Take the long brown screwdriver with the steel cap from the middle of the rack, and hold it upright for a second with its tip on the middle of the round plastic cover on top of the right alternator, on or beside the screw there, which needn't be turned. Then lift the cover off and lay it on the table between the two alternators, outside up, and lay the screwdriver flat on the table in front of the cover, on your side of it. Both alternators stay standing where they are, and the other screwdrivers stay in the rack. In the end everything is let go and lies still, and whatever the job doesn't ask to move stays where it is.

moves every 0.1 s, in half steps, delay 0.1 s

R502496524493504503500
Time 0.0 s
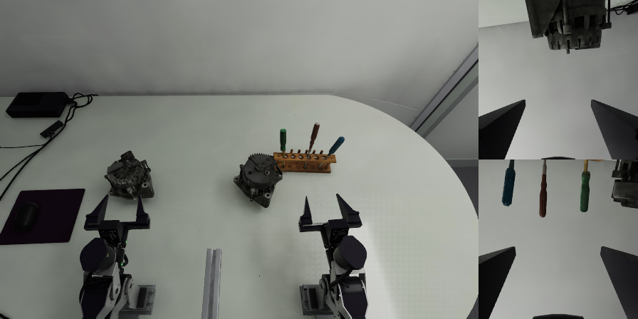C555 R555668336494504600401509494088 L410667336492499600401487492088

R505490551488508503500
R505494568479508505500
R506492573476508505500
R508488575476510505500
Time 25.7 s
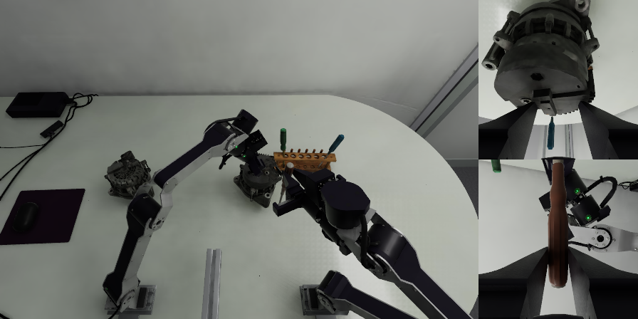C555 R522624331460534585409499458018 L513676372552583522461501592054

L502448504
L502458504
L502466504
L500480503
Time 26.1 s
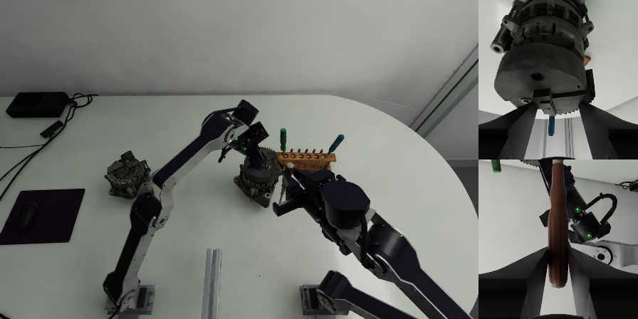C555 R522624331460534585409499458018 L514667372552582522461500592054

L500492503
hold
hold
hold
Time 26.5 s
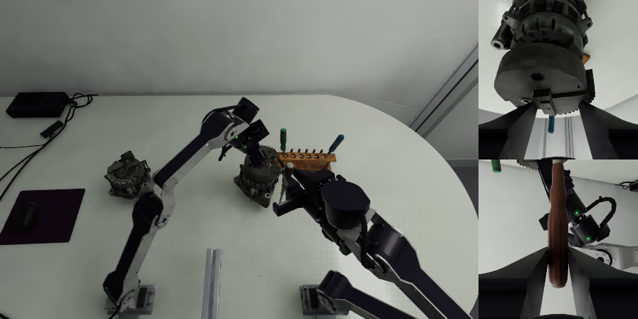C555 R522624331460534585409499458018 L514666372552582522461500592054

L499496502
L499494502
hold
hold
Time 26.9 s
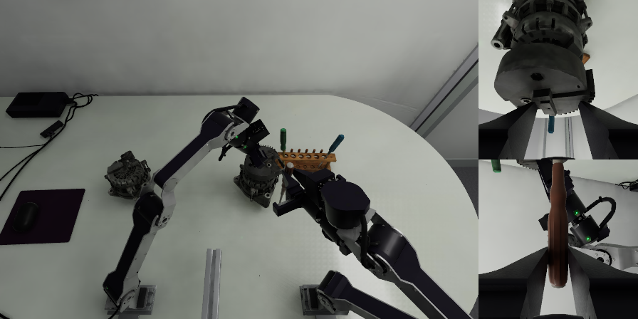C555 R522624331460534585409499458018 L514666372552582523461500592054

hold
R494506501493506503490 L476500500500492500490
R488514499486512505490 L453500501500486500490
R480520498481512506490 L431494500501480498490
R476526500476514505490 L418488505503474500490
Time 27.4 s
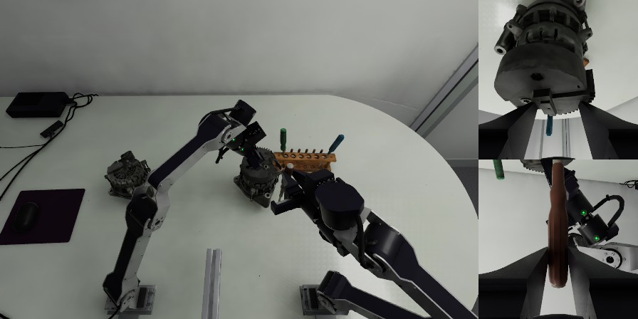C555 R521625330464537585407494463018 L510667371551582524456501590054

R479522502479514505490 L419486503503476500490
R480520500481512506490 L423488501502478497490
R480520500480514508490 L419490503502476497490
R480520500479514505490 L416492504503476500490
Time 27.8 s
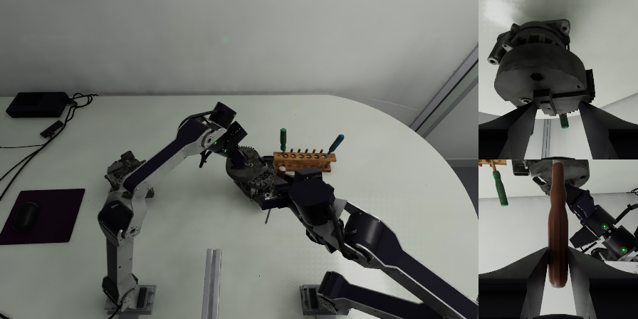C555 R517630330470548582405484475018 L496666372547582532443501582054

R478522499479514505490 L418494505503476500490
R478522499479516505490 L419496503503474500490
R480520500479516505490 L420498504501476498490
R477520501479514505490 L422506503501478498490
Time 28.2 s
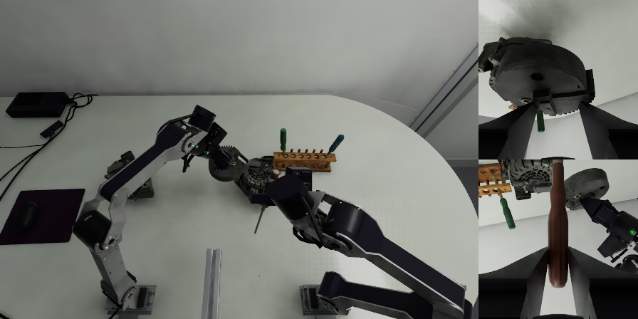C555 R514634330476559577404476489018 L481666372541582539431500572054

R477522498478514506490 L420514504503476500490
R478522499479514505490 L424520502503476500490
R478522499479514505490 L427524502501476498490
R478522499478516506490 L424528502500476500490
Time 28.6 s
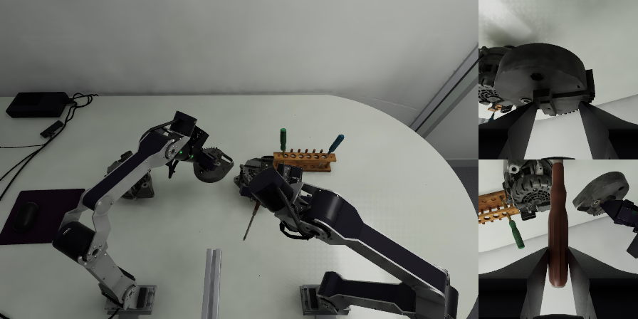C555 R510638330481569570404471503018 L468670372535582545421500562054

R481522499479514505490 L426530503502478501490
R478522499478516506490 L434540502503480500490
R478526499475520507490 L440550501501482498490
R482522502481514506490 L454548499500486500490
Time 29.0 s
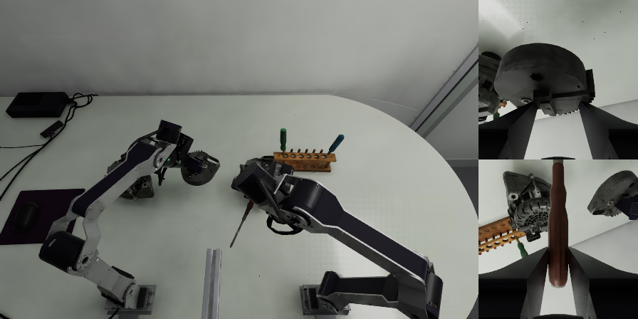C555 R506643330484578561408467519018 L456676372529582550414500551054

R483520503482514504490 L470556501500490500490
R483522500478518506490 L484566501
R483520500478516506490 L487570501
R483522500479514505490 L490578497
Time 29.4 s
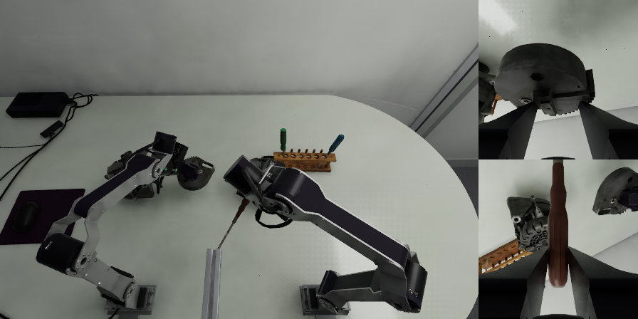C555 R502647330486585551412466533018 L451686373527581552412500547054

R483522500479516505490 L494580498
R483520500482516504490 L494578498
R490512503489510502490 L495554496
R494510501492506501490 L495544496
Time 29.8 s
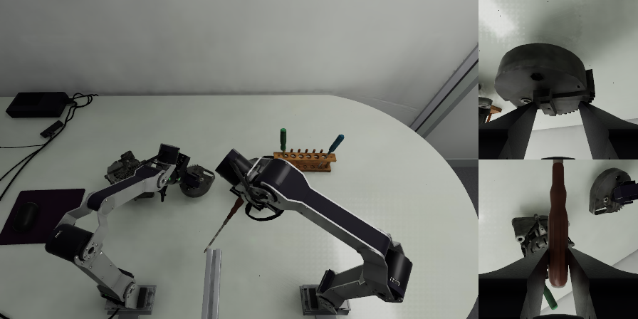C555 R498651330487590541417467545018 L451700372527582551411500546054

R496510499492506501490 L496538502
R496508499492506501490 L496536502
R496506499492506501490 L496534499
R496508499494506501490 L496530499
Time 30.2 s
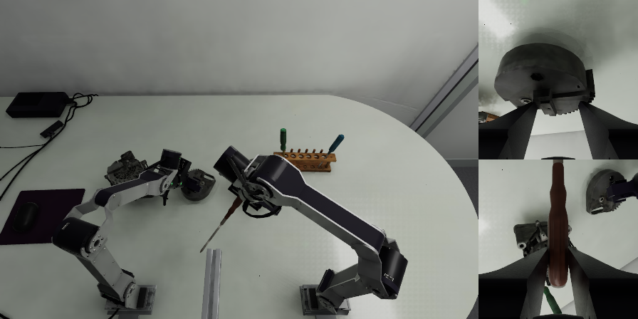C555 R497652330486592537419468549018 L451706372527581552411500546054

R497506500496504499490 L496522499
R500504500 L496518499
L496516502
L496518502
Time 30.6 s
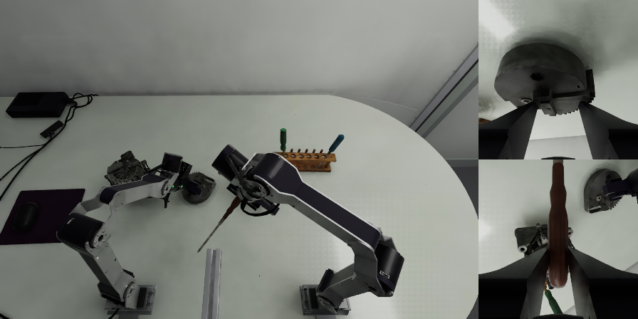C555 R496653330486593535420469551018 L451710372527582551411500546054

L496518502
L496516499
L496508502
L496504502
